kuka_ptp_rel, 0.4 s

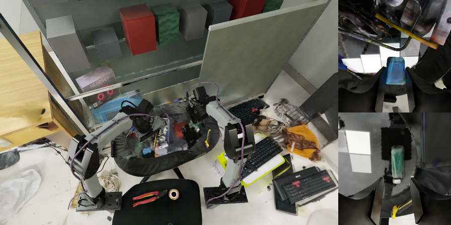R joints 14 108 84 -45 -4 -9, 390 -205 476, 33 15 -93, 41 -91 0, 43. L joints -36 103 85 -59 12 33, 278 87 508, 5 -30 -95, -94 -32 5, 30. Camera -150 -11 1383, 56 -4 -83, -5 -100 1

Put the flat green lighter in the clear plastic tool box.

R: GRIP(43.2)
L: PTP_REL {A1 -3.34, A2 2.83, A3 3.78, A4 0.98, A5 -6.97, A6 -18.35}
L: GRIP(0.0)
